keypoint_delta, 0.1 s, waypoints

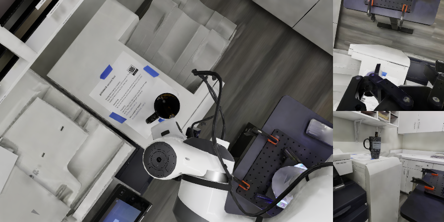R 69 977 -5, 24 97 3, -37 12 -92, 88. Camera 1268, 0 99 12, 100 0 0

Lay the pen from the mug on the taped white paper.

R450519528522480515545495509
